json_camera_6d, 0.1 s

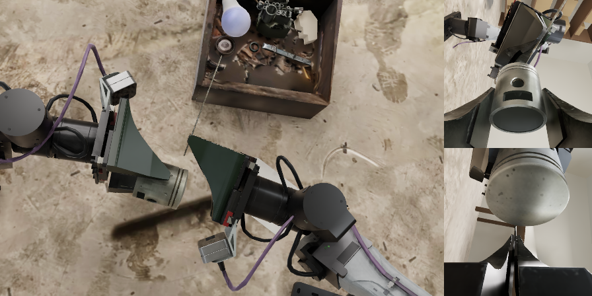R -37 -2 590, -93 -35 -9, 8 4 -100, 1. L -87 41 582, 97 16 17, 22 -39 -89, 57. Camera 866, 17 -22 -96
{"right": {"position": [-0.037, -0.002, 0.590], "rotation": [-0.355, 0.935, 0.008, 0.080, 0.039, -0.996], "gripper": 0.001}, "left": {"position": [-0.087, 0.041, 0.582], "rotation": [0.075, -0.908, 0.411, 0.224, -0.386, -0.895], "gripper": 0.057}}

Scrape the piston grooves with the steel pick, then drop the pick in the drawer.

{"right": {"position": [-0.038, -0.001, 0.592], "rotation": [-0.350, 0.937, 0.007, 0.077, 0.036, -0.996], "gripper": 0.000}, "left": {"position": [-0.089, 0.042, 0.584], "rotation": [0.080, -0.905, 0.417, 0.235, -0.389, -0.891], "gripper": 0.015}}
